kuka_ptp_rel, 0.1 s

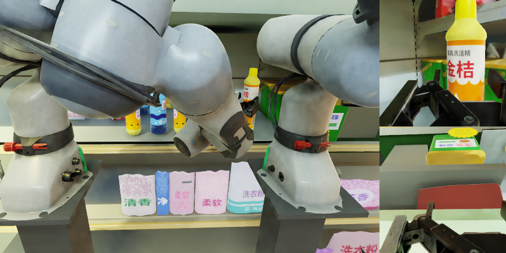R joints -16 -93 -34 -155 -23 95 -27, 141 -517 411, 50 -2 -86, 1 100 -1, 88. L joints 34 -77 -122 -132 117 127 -33, 289 -254 137, 68 -70 22, -72 -70 0, 67. Camera -533 0 369, 92 -6 -38, -5 -100 2

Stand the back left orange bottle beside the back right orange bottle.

L: PTP_REL {A1 -1.34, A2 0.65, A3 -0.17, A4 -0.81, A5 -2.49, A6 0.50, A7 2.23}
